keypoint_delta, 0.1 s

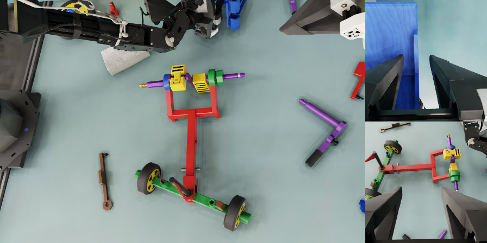R 27 318 244, -77 63 8, 10 0 99, 39. L -85 642 579, 54 29 79, 14 -96 25, 25. Camera 707, -25 89 37, 96 27 0

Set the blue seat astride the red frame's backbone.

R500500500500500505499500496 L501500500500504499501495502
